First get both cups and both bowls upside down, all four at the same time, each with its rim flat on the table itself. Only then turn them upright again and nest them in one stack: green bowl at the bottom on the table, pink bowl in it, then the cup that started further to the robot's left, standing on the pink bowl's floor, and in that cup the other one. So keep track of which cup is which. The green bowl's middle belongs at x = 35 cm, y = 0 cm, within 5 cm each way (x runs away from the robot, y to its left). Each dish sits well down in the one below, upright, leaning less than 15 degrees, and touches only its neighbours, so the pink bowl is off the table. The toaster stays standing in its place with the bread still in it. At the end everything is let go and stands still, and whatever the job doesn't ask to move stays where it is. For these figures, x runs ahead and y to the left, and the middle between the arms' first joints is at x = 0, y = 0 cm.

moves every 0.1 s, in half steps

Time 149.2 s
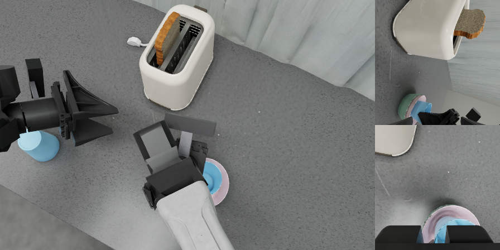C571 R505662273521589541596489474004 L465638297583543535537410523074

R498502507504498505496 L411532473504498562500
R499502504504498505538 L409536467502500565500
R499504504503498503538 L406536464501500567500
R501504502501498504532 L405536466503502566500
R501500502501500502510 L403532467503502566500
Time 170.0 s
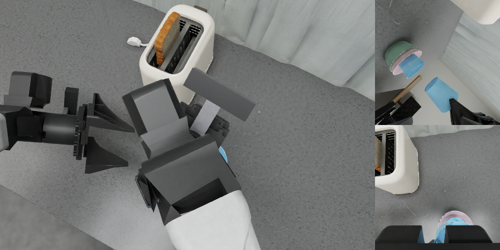C571 R504627279522584550586508449003 L477632281594533500525430567074

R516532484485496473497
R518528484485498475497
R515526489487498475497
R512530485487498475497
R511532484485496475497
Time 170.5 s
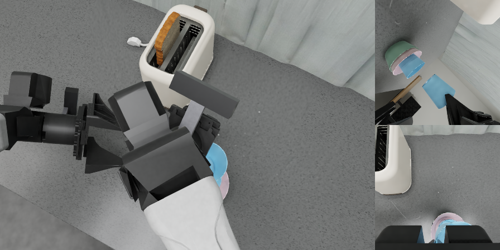C571 R505630279532582547586496449003 L477632281594533500525430567074

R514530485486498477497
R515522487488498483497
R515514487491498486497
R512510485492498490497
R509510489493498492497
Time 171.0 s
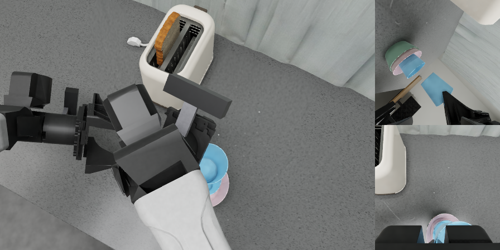C571 R506632279537581545585490449003 L477632281594533500525430567074

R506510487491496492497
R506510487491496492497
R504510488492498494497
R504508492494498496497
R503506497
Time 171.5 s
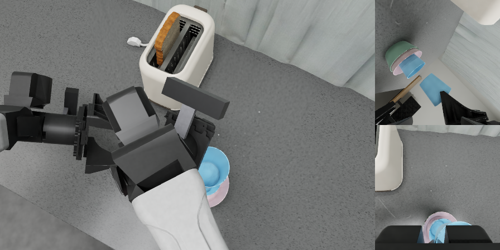C571 R507633277539582543586485450003 L477632281594533500525430567074

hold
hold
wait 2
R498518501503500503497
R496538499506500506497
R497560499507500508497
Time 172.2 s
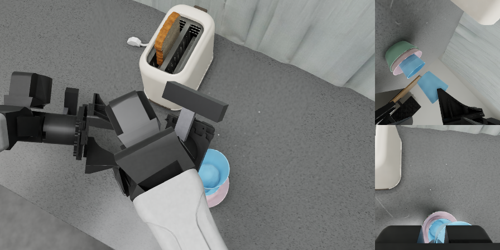C571 R507638276540582541586483451003 L477632281594533500525430567074

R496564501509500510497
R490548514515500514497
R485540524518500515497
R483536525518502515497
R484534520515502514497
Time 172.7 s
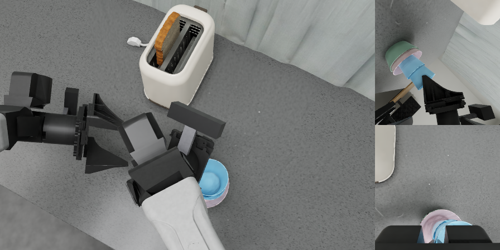C571 R508651275539582543586484451003 L477632281594533500525430567074

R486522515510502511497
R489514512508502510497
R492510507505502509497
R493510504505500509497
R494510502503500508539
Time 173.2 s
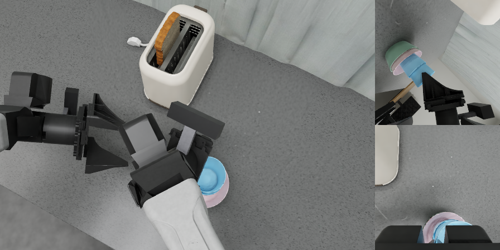C571 R507652277538581545586487451007 L477632281594533500525430567074

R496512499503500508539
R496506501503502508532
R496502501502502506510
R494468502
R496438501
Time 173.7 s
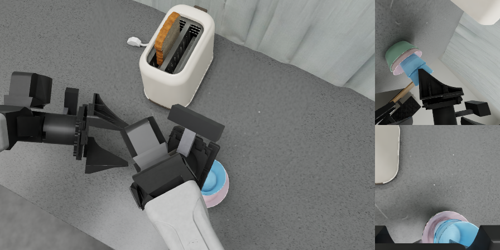C571 R507654276536581545586489451042 L477632281594533500525430567074

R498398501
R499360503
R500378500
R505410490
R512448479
